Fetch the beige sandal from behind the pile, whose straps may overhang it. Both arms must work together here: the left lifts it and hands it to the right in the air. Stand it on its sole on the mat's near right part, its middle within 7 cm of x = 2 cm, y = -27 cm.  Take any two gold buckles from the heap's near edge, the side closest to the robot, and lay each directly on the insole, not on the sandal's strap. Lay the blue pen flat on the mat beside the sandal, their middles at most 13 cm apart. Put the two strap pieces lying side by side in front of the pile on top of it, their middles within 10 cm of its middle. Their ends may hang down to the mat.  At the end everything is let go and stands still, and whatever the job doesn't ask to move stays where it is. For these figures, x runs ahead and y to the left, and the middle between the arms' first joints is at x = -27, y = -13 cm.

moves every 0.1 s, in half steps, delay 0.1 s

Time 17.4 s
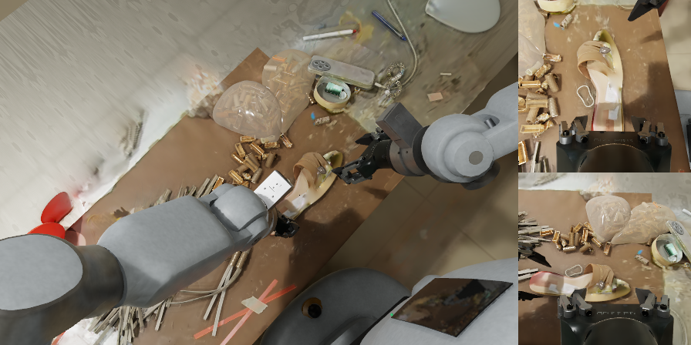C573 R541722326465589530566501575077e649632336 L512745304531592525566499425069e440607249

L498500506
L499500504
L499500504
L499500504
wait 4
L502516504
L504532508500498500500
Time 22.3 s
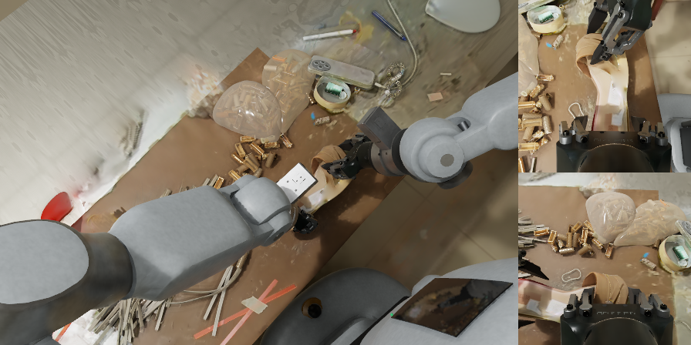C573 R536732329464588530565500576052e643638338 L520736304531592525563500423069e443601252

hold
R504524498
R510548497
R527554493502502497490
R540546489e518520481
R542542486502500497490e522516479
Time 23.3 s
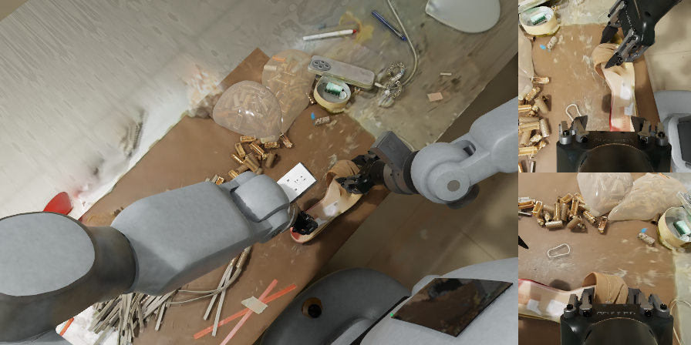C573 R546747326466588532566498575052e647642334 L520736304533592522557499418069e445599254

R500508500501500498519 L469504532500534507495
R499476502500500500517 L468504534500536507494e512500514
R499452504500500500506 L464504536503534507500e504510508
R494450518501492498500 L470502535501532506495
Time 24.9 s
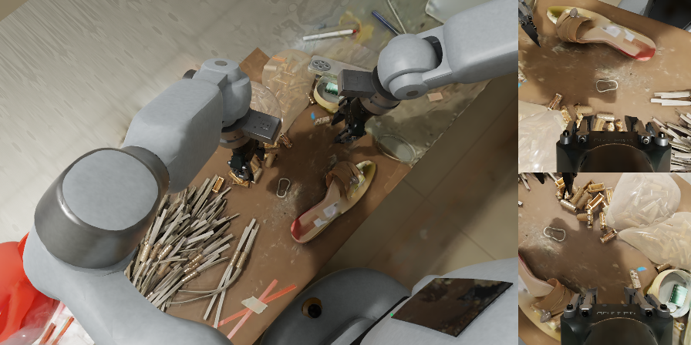C573 R541744348475597502501498600040e634620346 L499739326520597490455501411048e457608268

R497504535501486496495e453462518 L492508511502510501500
R498504526497482493495e444454519 L493510510502508501500
R499500532502486494500 L498510506500506500500e494534495
R499500529502490497500 L498512503e488542489
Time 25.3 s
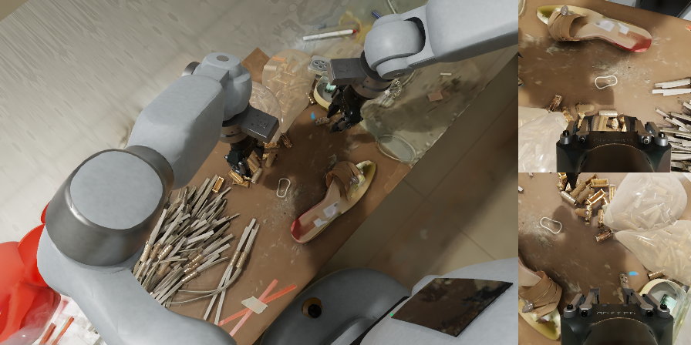C573 R540745353478598498488499599034e624613350 L497741328519598489448501415047e458612268

R500504517499488494500e457470508 L500514503
R496500519501490496500e450462511 L498512503
R499498519502494497500 L498506503
R502500514501496498495 L500506503e493528493
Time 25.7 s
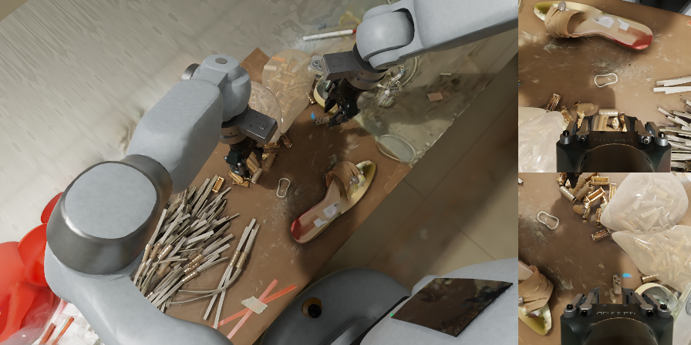C573 R539745356481598497481500598034e617608351 L497743328519598489448501415047e456618267

R501502513500494497495 L503510500e491536489
R497500515500492497500e458472504 L504512498
R497500518500492497500e453468503 L500510500
R501498516502494497500 L497504500
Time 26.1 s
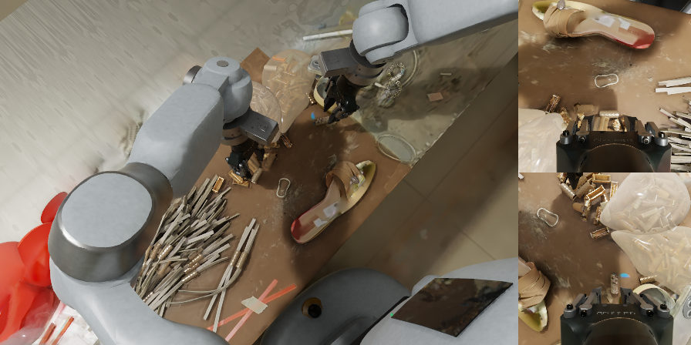C573 R539746358483598495476501597029e613606352 L498745328519598489447501415047e455622266

R503500510 Le498512496
Le498510496
hold
hold
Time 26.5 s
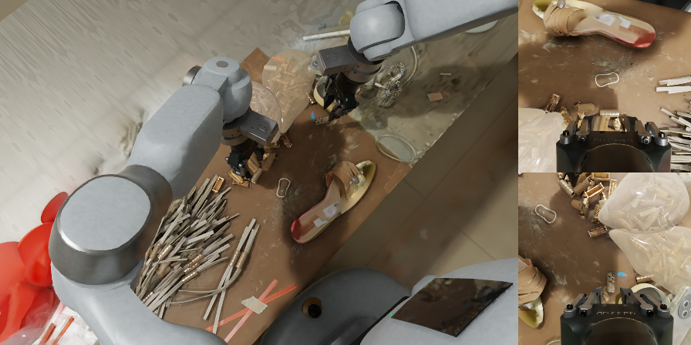C573 R539746359484599495475501597029e609604352 L498746328519598489447501415047e455624265

hold
R496520502 L502520497499500502495
R492544501 L504540495499500502495
R494550498 L506546495
R494544498 L505538496e501546491
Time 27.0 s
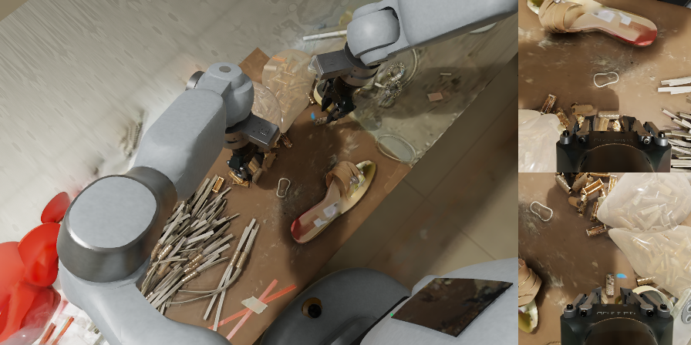C573 R538751359484599495475500597029e607607352 L498750327518598488447500415043e456626266

R494524501499500502471 L504518501501500498460e498536489
R497508500499500502471e487500501 L506506499500498497460
R498500503500500500481e490494500 L498498503500500500467
R500500503501500498488 L500500503500500500467
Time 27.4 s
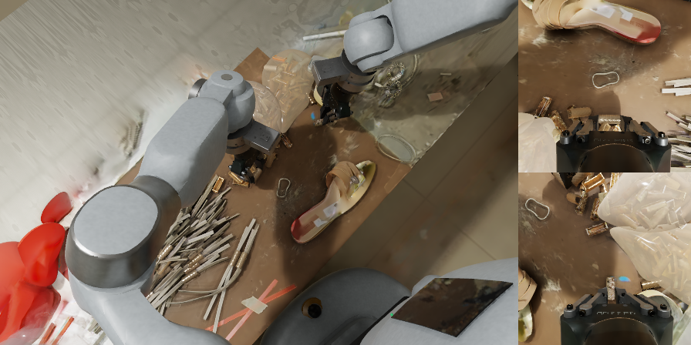C573 R537755359483598495474501597012e604610353 L498754327519598489448500415033e456632265

R499500502500502500488 L502500501500500500467
R499500502500502500488
R499470494 L507496497
R499444487 L511494495
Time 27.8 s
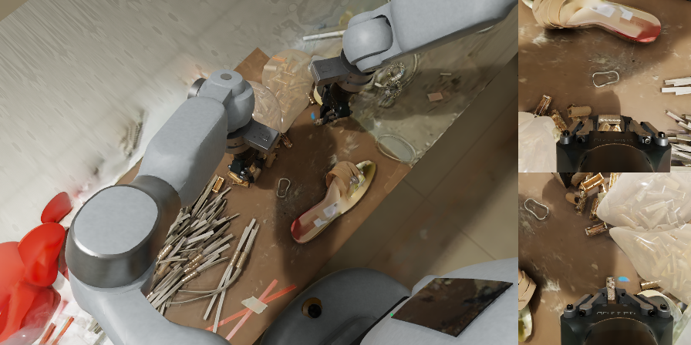C573 R538754359484599495475501597012e604609353 L498754327519598489448500415033e456632264

R495448486 L511494495
R495460476 L505486496e489508487
R499466470e498462496 L502480497e486510485
R498466469e492458494 L505482496
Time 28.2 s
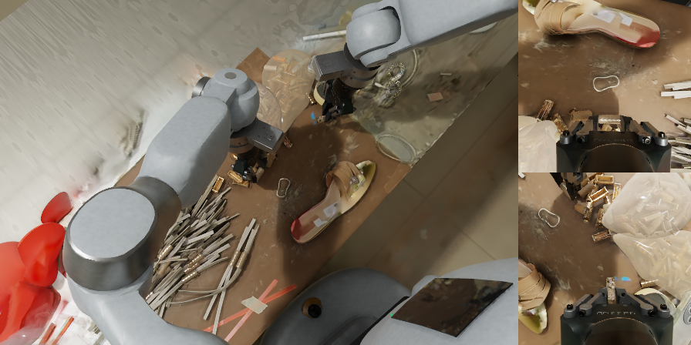C573 R537745356483599495476501597012e607603352 L500752326518598488447500415033e455632264

R501476478 L505488496
R499488487 L501484498
R502498494 L498480499
Re472478497 L498482499e489504487
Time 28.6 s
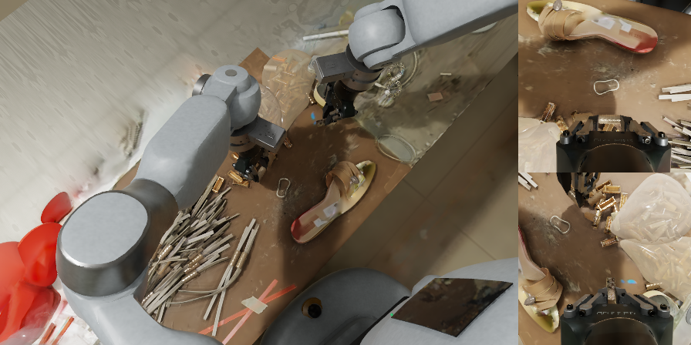C573 R537741353483598495475501597012e606598351 L501749326519598488447500415033e454632263

Re468474497 L498486499e491510489
L501490498
L501490498
L498488499
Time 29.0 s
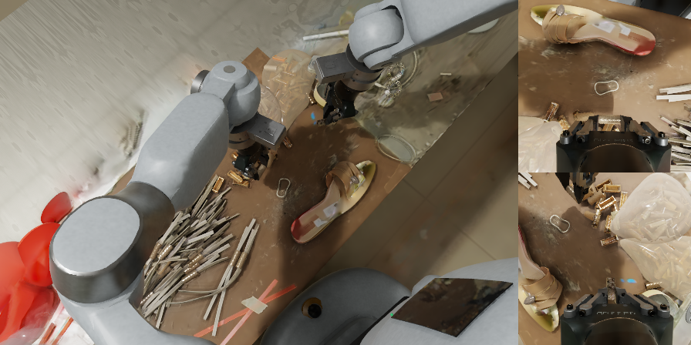C573 R537741353484599495475500597012e603595351 L501746326519598488447500415033e453632261

Re474482496 L498488499
Re469478495 L498492499
R501498506 L498496499
R499498502
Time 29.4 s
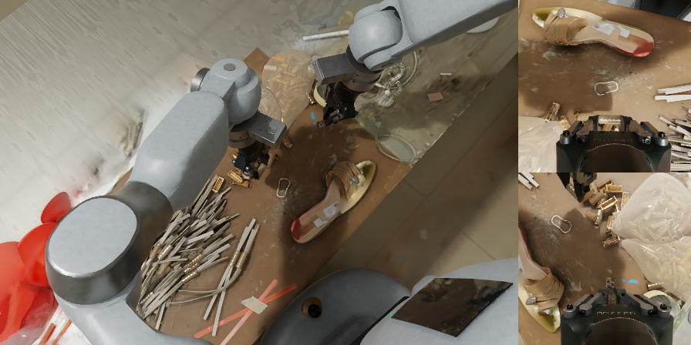C573 R537741352484598495475501597012e601593350 L501744326519598489447500415033e452631261

hold
hold
hold
hold
hold
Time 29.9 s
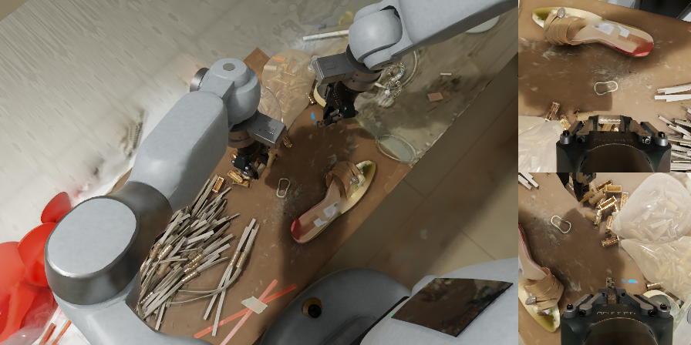C573 R537741352484599495475501597012e600593350 L501744326519598489447500415033e452631261

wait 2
R498500476
R496500450
R495498432
R495496432
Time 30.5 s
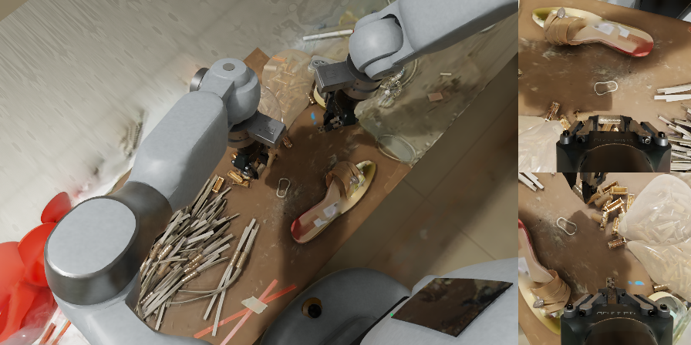C573 R537741347484599496476500597013e599592350 L501744326519598489447500415033e452631261

R495498432
R495498432e474490496
R496500430e466490495
R498502434
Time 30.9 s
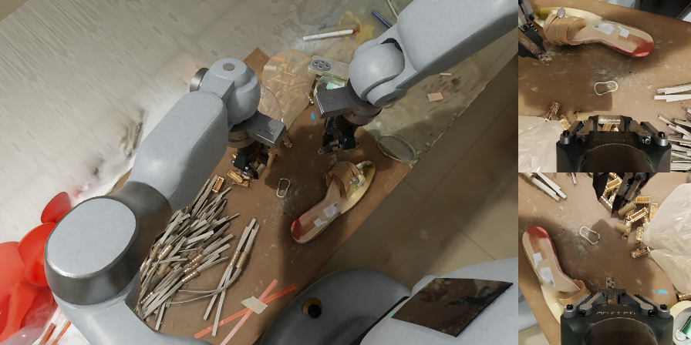C573 R535741334483598495476500597013e597592350 L501744326519598489447500415033e452631261

R498504437500502500490
R498504437498508499490
R500506436497522500490e480516503
R496508438497532500490e479524505
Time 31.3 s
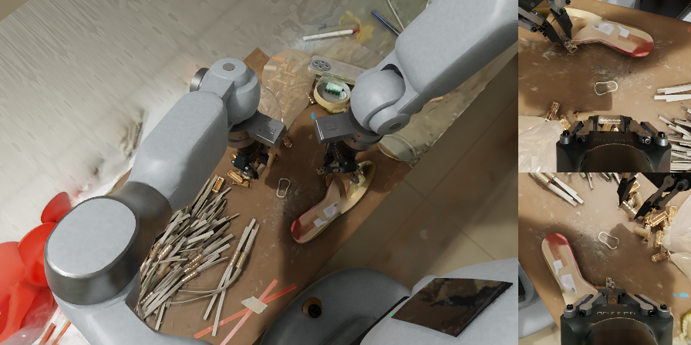C573 R535741323483598497482500598013e594594350 L501744326519598489447500415033e452631261

R498512437498536499490
R495514439499536502490
R496516438497536500490
R497516439497538500490
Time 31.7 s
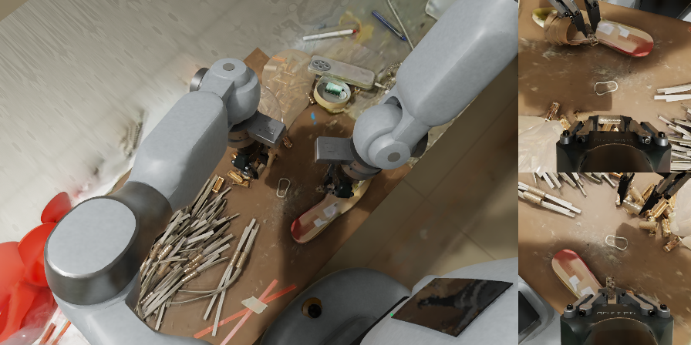C573 R534744313483598502510499600013e591600351 L501744326519598489447500415033e452631261

R495516449497532500490
R499516457497526500490
R498524476500514500490e496548502
R500530480e497544500
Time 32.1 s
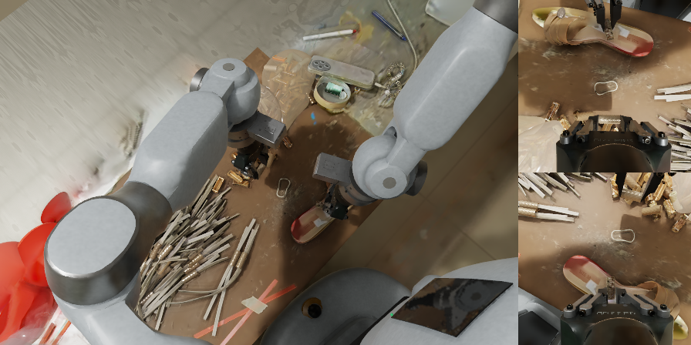C573 R534747305483598506531500595013e588610352 L501744326519598489447500415033e452631261

R499522492498500499514
R496508499499500502514
R494500501499500502512
hold
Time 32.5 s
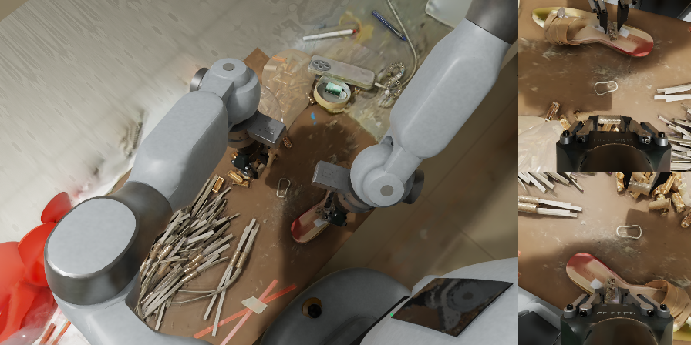C573 R534750304484598505531500595023e588614352 L501744326519598489447500415033e452631261

hold
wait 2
R503480507
R507458515
R512454528 L516500482
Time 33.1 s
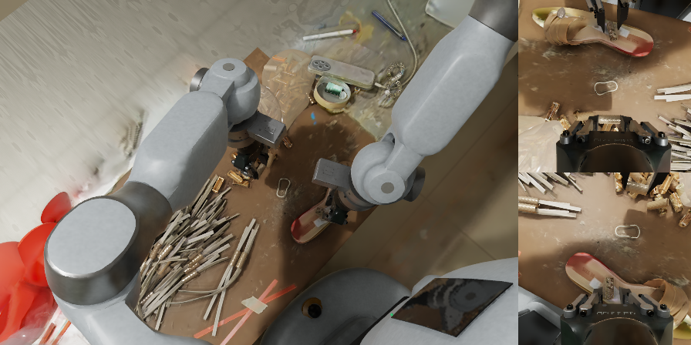C573 R534748305484599505532500595025e590612352 L501744326519598489447500415033e452631261

R515460538 L529500464
R522466545 L540500455e484514478
R520466547e566470498 L538500454e484516478
R522468548e568474495 L542500452
